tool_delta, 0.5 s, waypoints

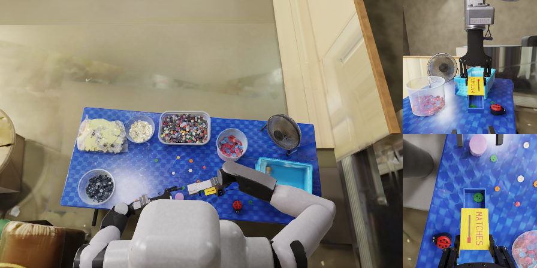R 78 1243 197, -11 99 -2, -22 0 98, 42. L -80 1279 170, 96 9 28, 28 0 -96, 51. Camera 1419, 1 94 34, 100 -1 0

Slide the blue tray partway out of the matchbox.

R468484494501498503458 L500500500500500500501
